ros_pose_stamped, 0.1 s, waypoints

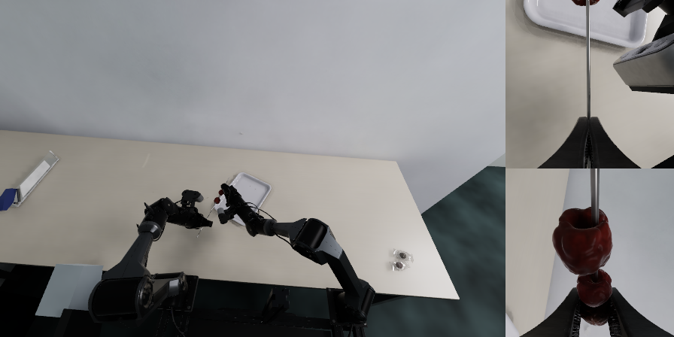R 376 183 141, 75 66 -7, 3 6 100, 20. L 216 237 141, 25 -39 -89, -28 -91 32, 1. Camera -116 30 919, 62 4 -79, 7 -100 1
right_pose: {position: {x: 0.3762, y: 0.1825, z: 0.1411}, orientation: {x: 0.292, y: 0.670, z: 0.619, w: 0.289}}
right_gripper: {position: 0.0195}
left_pose: {position: {x: 0.2160, y: 0.2368, z: 0.1414}, orientation: {x: 0.965, y: -0.115, z: 0.152, w: 0.182}}
left_gripper: {position: 0.0011}

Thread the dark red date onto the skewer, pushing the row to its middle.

right_pose: {position: {x: 0.3417, y: 0.1927, z: 0.1407}, orientation: {x: 0.291, y: 0.668, z: 0.619, w: 0.292}}
right_gripper: {position: 0.0144}
left_pose: {position: {x: 0.2165, y: 0.2375, z: 0.1411}, orientation: {x: 0.965, y: -0.118, z: 0.151, w: 0.177}}
left_gripper: {position: 0.0000}
